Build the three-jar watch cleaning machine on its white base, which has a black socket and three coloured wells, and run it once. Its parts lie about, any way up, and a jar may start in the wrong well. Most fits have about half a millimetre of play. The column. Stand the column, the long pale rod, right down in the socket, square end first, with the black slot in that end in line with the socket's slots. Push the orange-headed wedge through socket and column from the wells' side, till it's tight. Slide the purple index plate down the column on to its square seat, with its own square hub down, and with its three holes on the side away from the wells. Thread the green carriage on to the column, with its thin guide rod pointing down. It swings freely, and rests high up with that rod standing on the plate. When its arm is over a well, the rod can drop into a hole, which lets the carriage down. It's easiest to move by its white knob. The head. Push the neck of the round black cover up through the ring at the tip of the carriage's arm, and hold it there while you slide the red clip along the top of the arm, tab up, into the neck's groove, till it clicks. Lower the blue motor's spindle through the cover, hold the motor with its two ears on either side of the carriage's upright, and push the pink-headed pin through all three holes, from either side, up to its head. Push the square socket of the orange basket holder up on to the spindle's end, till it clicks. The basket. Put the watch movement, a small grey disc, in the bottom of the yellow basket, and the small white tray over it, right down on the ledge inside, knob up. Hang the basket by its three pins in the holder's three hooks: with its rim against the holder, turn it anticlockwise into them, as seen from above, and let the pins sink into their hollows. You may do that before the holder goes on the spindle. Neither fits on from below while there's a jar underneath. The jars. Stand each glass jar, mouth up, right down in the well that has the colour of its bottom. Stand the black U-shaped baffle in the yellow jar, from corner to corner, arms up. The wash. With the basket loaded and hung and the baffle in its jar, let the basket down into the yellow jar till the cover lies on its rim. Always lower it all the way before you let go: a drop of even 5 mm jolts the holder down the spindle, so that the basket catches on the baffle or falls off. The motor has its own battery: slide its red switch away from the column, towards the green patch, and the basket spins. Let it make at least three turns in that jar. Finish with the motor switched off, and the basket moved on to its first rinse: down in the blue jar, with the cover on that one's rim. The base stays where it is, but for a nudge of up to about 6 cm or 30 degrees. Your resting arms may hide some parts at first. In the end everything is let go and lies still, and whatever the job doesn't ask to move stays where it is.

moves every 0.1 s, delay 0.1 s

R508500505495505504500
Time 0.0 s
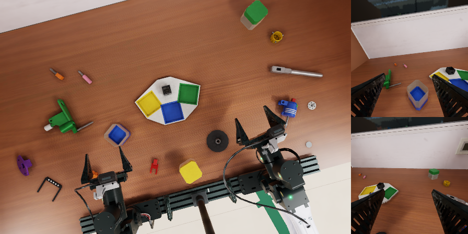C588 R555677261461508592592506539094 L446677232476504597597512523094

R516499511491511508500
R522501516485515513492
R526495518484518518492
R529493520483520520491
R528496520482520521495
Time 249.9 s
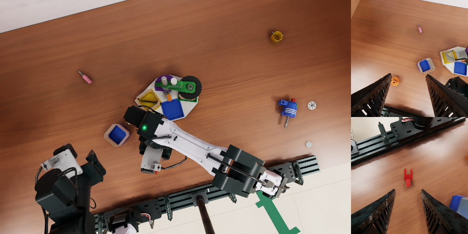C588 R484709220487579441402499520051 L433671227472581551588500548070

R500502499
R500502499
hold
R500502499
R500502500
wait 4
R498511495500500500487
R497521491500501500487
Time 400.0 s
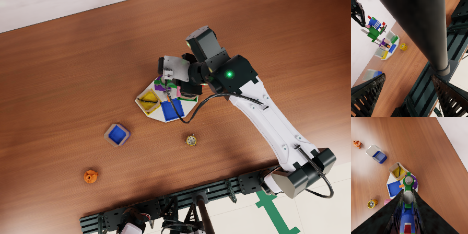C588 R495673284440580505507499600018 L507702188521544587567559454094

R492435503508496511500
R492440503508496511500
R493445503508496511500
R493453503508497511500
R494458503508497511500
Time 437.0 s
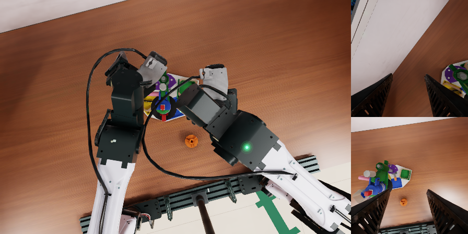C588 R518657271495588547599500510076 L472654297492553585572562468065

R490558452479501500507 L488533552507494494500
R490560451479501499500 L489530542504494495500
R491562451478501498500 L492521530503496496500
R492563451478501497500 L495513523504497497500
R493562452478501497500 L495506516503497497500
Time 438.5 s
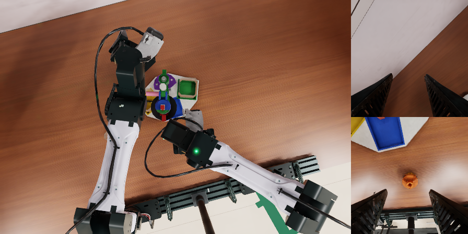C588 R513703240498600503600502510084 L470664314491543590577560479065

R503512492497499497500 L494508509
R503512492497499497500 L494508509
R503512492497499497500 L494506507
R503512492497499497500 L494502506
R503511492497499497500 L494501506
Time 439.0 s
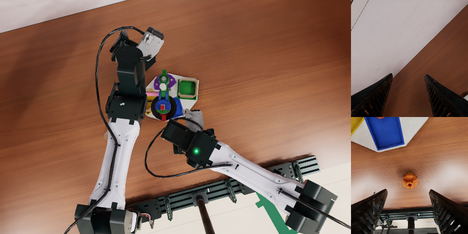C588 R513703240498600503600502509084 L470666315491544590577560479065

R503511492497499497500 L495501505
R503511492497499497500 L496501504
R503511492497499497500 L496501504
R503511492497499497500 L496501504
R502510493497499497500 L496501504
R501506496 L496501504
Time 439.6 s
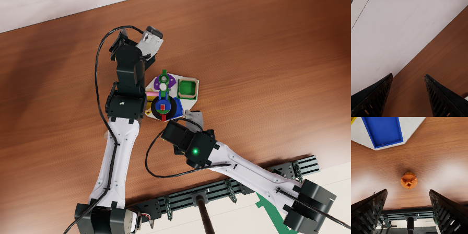C588 R513705239500600502599500510084 L470666316491544590578559479065

R500503498 L497501503
L498501502
hold
hold
hold
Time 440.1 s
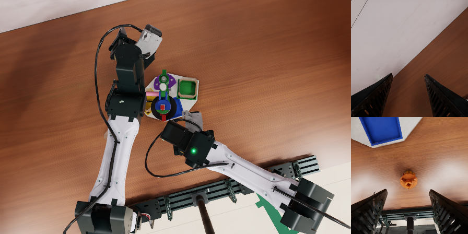C588 R513706239501600500599499510084 L469666317490543590578559480065

hold
hold
hold
R499511497500500500486
R498521494499500501486
R500526494499500500493
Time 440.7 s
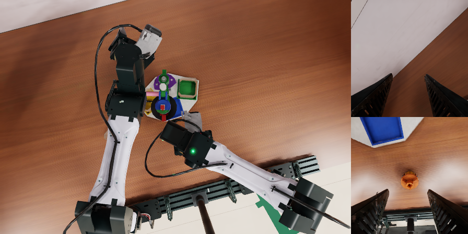C588 R512707238500600501599500511074 L469666317490543590578559480065

R503524496
R503519499
R503517501
R503511501
R503505501
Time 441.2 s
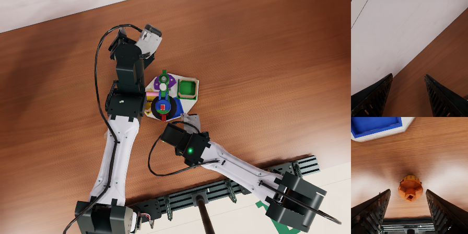C588 R512716237500600500599500511071 L469666317490543590578559480065

R502501501
hold
hold
hold
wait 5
R500500501500500500464
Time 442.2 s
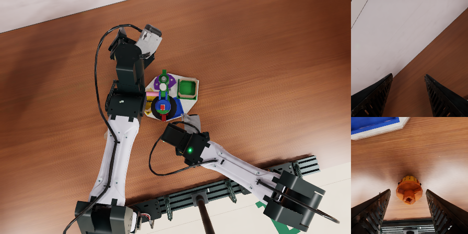C588 R513717237500600499599500511071 L469666317490543590578559481065

R499499500500500500464
R499499500501500500484 L503487483500500498500
R499499501501500500490 L507474465500500496500
R499499501500501500490 L510462446499500495500
R500499502501501500490 L512450436501500494500
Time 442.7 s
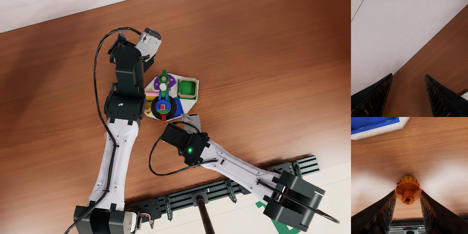C588 R513717237500600499599500511045 L468665312489546588579558479065

R494487504502500503490 L517448433502500493500
R488475507503500505490 L520456432501501492500
R488470507503500506490 L519456433501501492500
R487466508504500507490 L518451435502501491500
R493460510504499506490 L517452434502500491500
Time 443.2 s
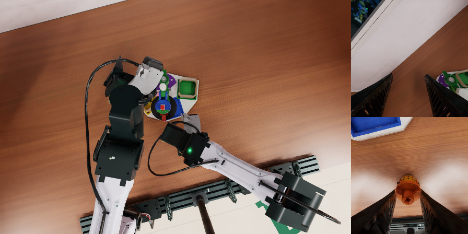C588 R513715237500600499599500511045 L473645287493547588583551479065

R498455514504499505490 L516452434502500491500
R514460529504499504490 L515452434503500491500
R530469543505498503490 L514452434503500491500
R536476555504496501490 L522476444504498489500
R534479561504493500490 L531500454506496487500
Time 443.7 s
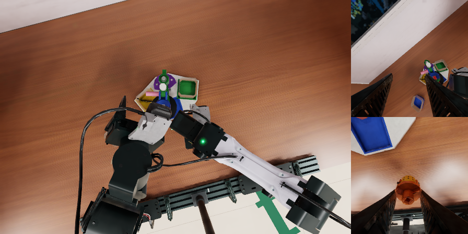C588 R520705245501600499600499508045 L481628261500549587587543476065

R525478566504491501490 L534533477506493487500
R518479570504490501490 L533555497506489488500
R513483569503490501490 L532572510505487491500
R509484567503491501490 L532581512504488494500
R506487555503492501490 L530580512504488495500
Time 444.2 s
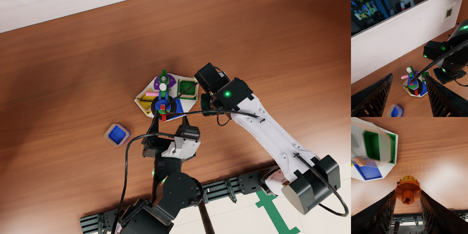C588 R531699271500600499600500510045 L499640258504534594595529486065

R505489544502493501490 L529577509505488495500
R506494529501494499490 L528570506506489494500
R506498522500496499490 L527569505507489494500
R504498514500497499490 L526570504506489495500
R502495511 L526571503506489496500
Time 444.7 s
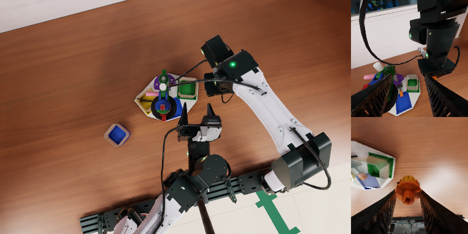C588 R533699284501600498599500515045 L516666266497520598599515500065

R500493509503498500490 L528562505507490495500
R500492508503499500490 L530553507508491494500
R501493507 L530547507508491495500
R501493507 L530543507508492495500
R501493507 L525541504506493497500
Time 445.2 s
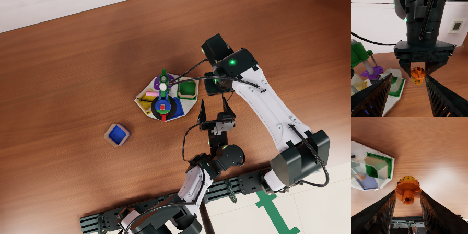C588 R534700284501600497599500516045 L531689272488507599599501512065

R501493507 L520539502504494499500
R501493507 L510527504502496501500
R501493507 L504519506500499503500
R501494507 L501509503499500503500
R502496505 L502505500499501503500
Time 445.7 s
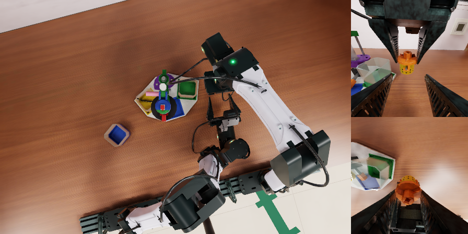C588 R533698285500600499599500516045 L537702276482502598598495518065

R502498503 L501503499499501503500
L500504499499501503500
L500504499499501503500
L500504499498501503500
L500504499498501503500
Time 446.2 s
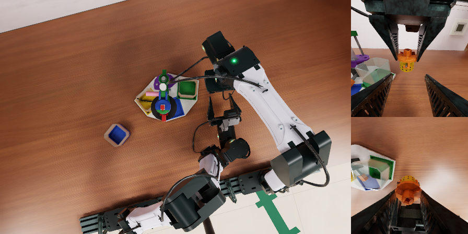C588 R534698286500600500599500516045 L537702276482501598598495518065

L500504499498501503500
L500504499499501503500
L500503499499501503500
L500504499498501503500
L500504499498501503500
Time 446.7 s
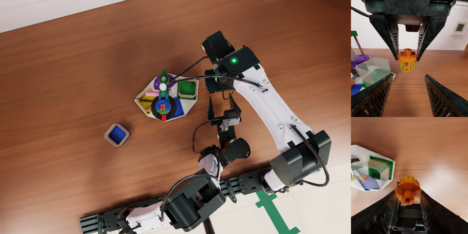C588 R534698286501600500599499516045 L537702276482501598598495518065

L500504499498501503500
L500503499499501503500
L500503499499501503500
L497504505499501502493
L494505512500501502493
L493506516
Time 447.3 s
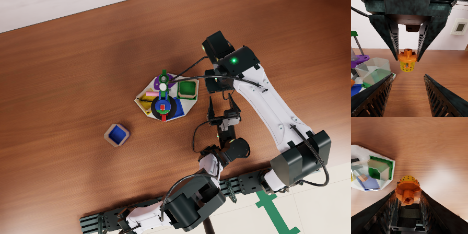C588 R534698286501600500599499516045 L537702277482501598598495518061

L494508517498501504500
L498508515497502504500
L500506514498503504500
L500507513498503504500
L500508513497503504500
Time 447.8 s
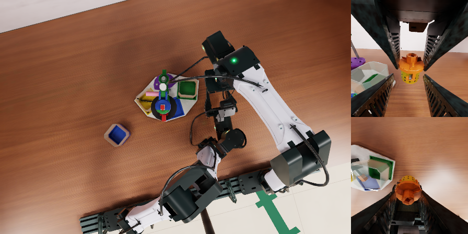C588 R534698286501600500599499516045 L534702284481500598598494519059

L501506508498502504500
L502504504499502503500
L502506500498502503500
L502506499498502503500
L502505499498502503500
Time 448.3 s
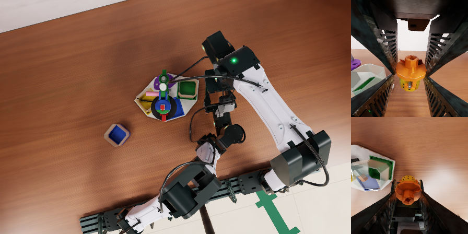C588 R534698286501600500599499516045 L534703287481500598598495519059

L502505499498502503500
L502505499498502503500
L501505499498502503500
L501505499498502503500
L501505499498502503500
L501505499498502503500
L501505499498501503500
L500505499498501503500
L500505499499501503500
L500505499499501503500
L500505499499501503500
L500504499
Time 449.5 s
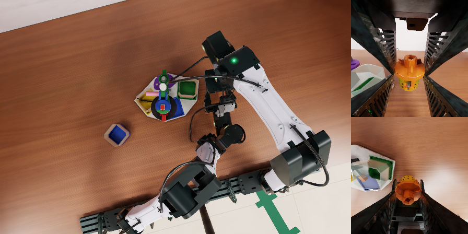C588 R534698286501600500599499516045 L534703287482501598598495518059

L500504499
L500504499
L500504499
L500504499
L500504499
L500504499
L500503499
L499503499
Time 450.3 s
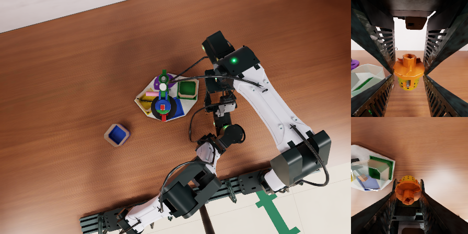C588 R534698286501600500599499516045 L534703287482501598598497518059

L499502499
L499502499
L499502499
L499502499
L499502499
L499502499
L499502499
L499502499
L499502499
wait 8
L500500500500500500469
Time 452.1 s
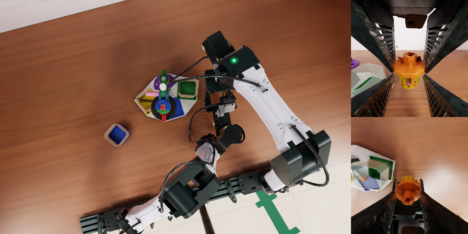C588 R534698286501600500599499516045 L534704287483501598598498517059

L500500500500500500469
L500500500500500500486
L500500500500500500493
L500500500499500500493
L500500500500500500493
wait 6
R502506497499500500490
R503512494497500499490
R504511493497500499517
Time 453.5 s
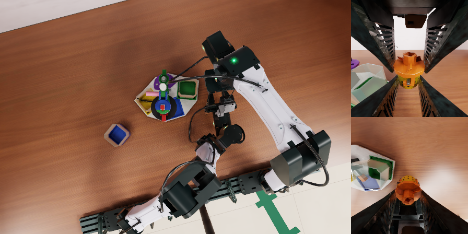C588 R534698286501600500599499516045 L534704287483501598598498517036

R503510494497500499517
R503509494497500499510
R502508495 L500498500
R501487498500500501500 L500498500
R499466501503499502500 L500498500
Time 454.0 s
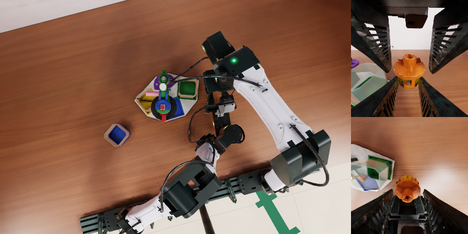C588 R534698286501600499599499516060 L534705287483501599599498517036

R495467501506496508500 L500498500
R491477501508493514500 L500498500
R489488497509489519509 L500498500
R488496492510485523509 L501498500
R485500490510482525511 L497493487500496497490
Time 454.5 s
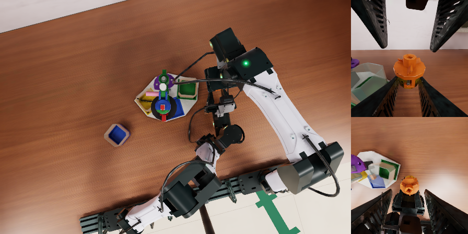C588 R532691289489599510597509522067 L534705287483501599599498517036

R484500487510481526507 L494489473500493495490
R482500487510480527509 L488490460500489493490
R481499486510479527506 L488483453502487490490
R479499485510479528509 L475478454503486489490
R479498485511478528507 L460477458502484490490
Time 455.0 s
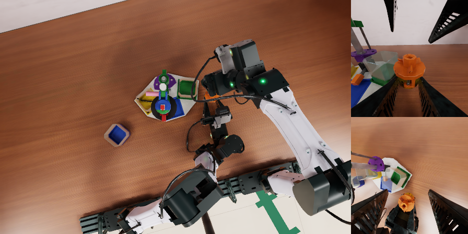C588 R527692290456587523584532544082 L529709275475506597597501525036

R479503483509478528510 L445476468502483491490
R479508482507478528507 L439474476505484490490
R479505482508478528500 L440485479507484493490
R479504482508478528500 L440500479506483499490
R481505481506479527500 L449505483506484502490
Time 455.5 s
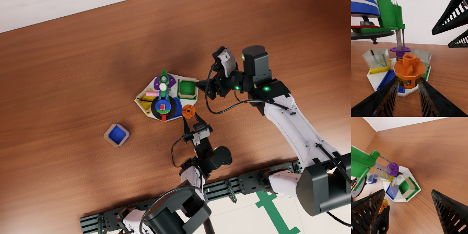C588 R521692292425561525559544568093 L508707262459509591591499541036

R483504480505480526500 L455505489506485503490
R486503479502482522500 L469505502502490505490
R490503478500484518500 L482503512499495506490
R493503479498487513500 L490499516498498504490
R495504481497490510500 L494499518498500503490
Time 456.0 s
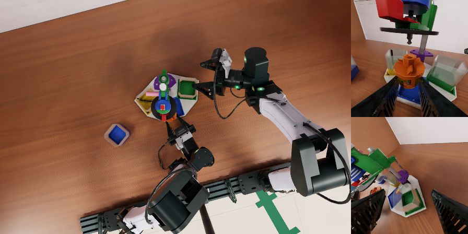C588 R516692292408534517532544584093 L494708261447502585585493553036

R496502485497493507500 L494500516
R498501488497495505500 L493502514499501502490
R499502488496496503500 L496502510498501502490
R500503489496496502500 L501501507
R500504489496497502500 L504499504
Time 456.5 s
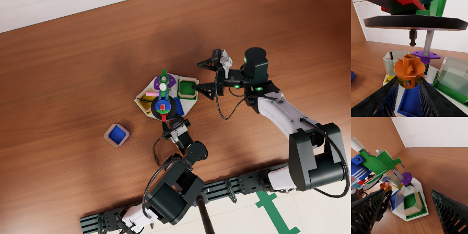C588 R515691291405528513525544586093 L490709265447503585585496553036

R500504490497497502500 L503498504
R500504490497497502500 L503497504
R500504489496497502500 L503497503
R500504489496497502500 L503497503
R500504490497497502500 L503497503
R500504490497497502500 L503497503
R500504489497497502500 L502497503
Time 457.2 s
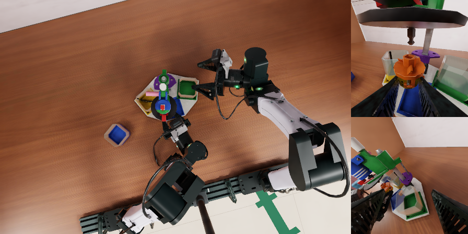C588 R515691291405528513525545586093 L490709265448503585585497553036

R500504489496497501500 L503496503
R500504489496497501500 L502496503
R500504490497497502500 L502496503
R500502491498497502500 L502496503
R500503490497497502500 L502496502
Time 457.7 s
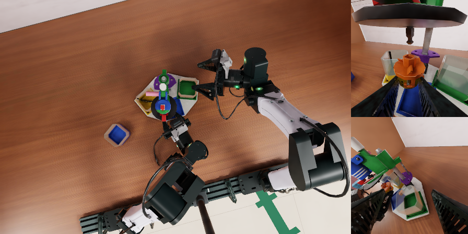C588 R515691291405528513525545586093 L490709265448503585585498553036

R500503490497497502500 L502497502
R500503490497497502500 L501497502
R500503490497497502500 L501497502
R500503490497497502500 L501497502
R500503490497497502500 L501497501
R500504490497497501500 L501497501
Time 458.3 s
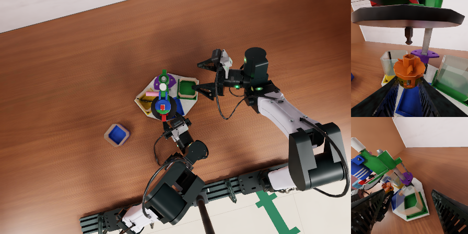C588 R515691290405528512524545586093 L491709266448503585585498552036

R500504493497498500500 L500497501
R500503496 L500497501
R500502497 L501497501
R500502498 L501497501
R500502498 L500497501
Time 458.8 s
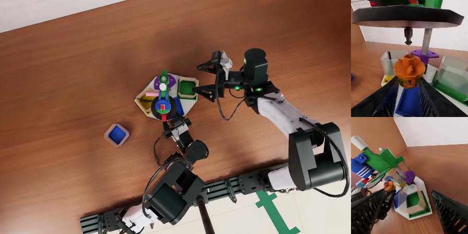C588 R515691289404527510522547585093 L491709266448503585585498552036

R500502498 L500497501
R500502498 L500497501
R500502498 L500497501
R500501498 L500497501
R500501498 L500497501
L501497501
L501497501
L499495501502501501490
L497492501502502502490
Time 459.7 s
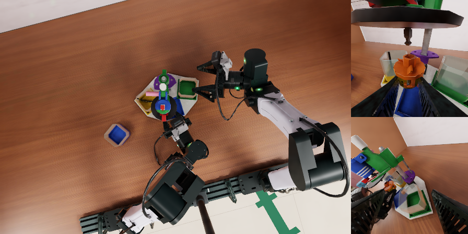C588 R515691289404528510522548585093 L491709266448503585585497552036

L496497500500502504490
L497503498498502505490
L498504497498502503490
L498504497
L497503497
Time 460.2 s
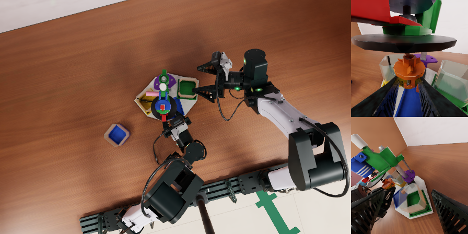C588 R515692288404528509522548585093 L490706267448501586586497551036

L497503496
L497503496
L497503496
L497503496
L497503496
L497503496
L498502497
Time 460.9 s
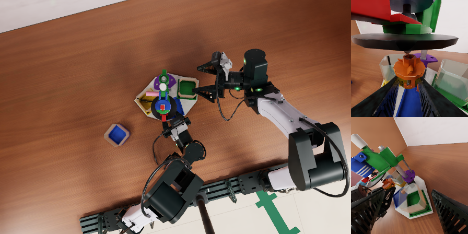C588 R515692288404528509522548585093 L490707267449501586586498551036

L499502498
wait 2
L500498499
L500494499
L501489500
L502484501501501499490
